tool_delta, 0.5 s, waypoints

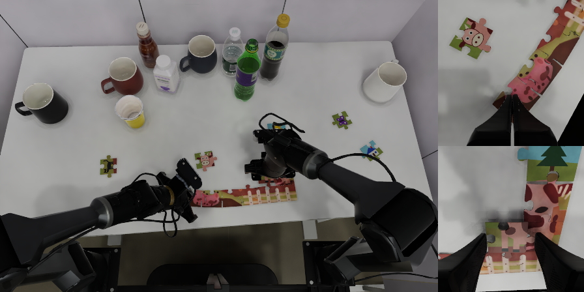R 152 825 229, 3 100 1, 100 -3 7, 59. L -64 825 170, 36 90 23, 61 -5 -79, 0. Camera 848, 2 94 35, 100 -2 0

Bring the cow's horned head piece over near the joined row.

R500500500500500500489 L478498507499507507500
